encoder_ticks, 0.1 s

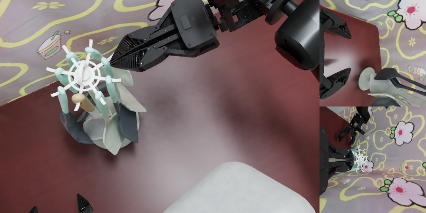R joints -27 -30 7 -133 -29 61 65, 391 -8 407, 8 95 -31, 100 -8 1, 0. L joints 60 13 5 -144 11 26 1, 262 234 84, 79 -12 -60, -15 -99 -1, 92. Camera 175 15 1017, 19 -9 -98, -42 -91 0
1740,1707,2132,536,1721,2737,2788,0,2729,2202,2102,415,2170,2344,2059,92

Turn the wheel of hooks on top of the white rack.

1673,1696,2190,642,1736,2662,2860,0,2729,2202,2102,415,2170,2344,2059,92
